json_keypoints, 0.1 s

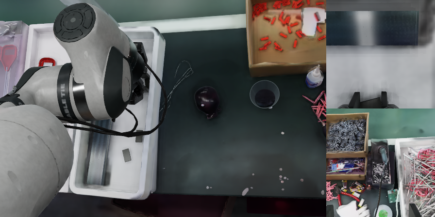R 353 -369 404, 49 0 -87, -3 -100 -2, 89. L 508 334 104, 0 0 -100, 100 -8 0, 29. Camera 261 51 985, 20 25 -95, 4 -97 -25
{"right": {"points": [294.0, -369.2, 508.2, 354.5, -314.4, 404.7, 351.7, -423.5, 402.8]}, "left": {"points": [507.3, 333.6, 223.5, 532.2, 331.8, 103.6, 483.0, 335.8, 103.5]}}

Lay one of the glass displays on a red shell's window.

{"left": {"points": [505.7, 333.3, 239.3, 517.7, 332.6, 119.2, 493.4, 334.5, 119.3]}}
